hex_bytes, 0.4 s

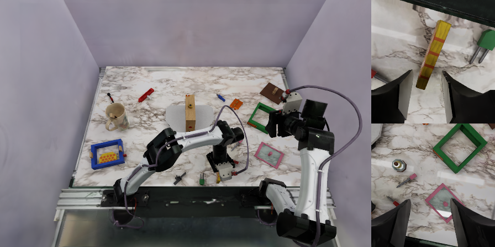R 360 710 398, -16 67 73, 97 -1 23, 59. L 155 916 295, 13 87 -47, -97 0 -26, 41. Camera 951, 1 87 50, 100 -1 0

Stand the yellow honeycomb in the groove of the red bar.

80080080080080080045A7FB7FC8077FF7FD8077F6
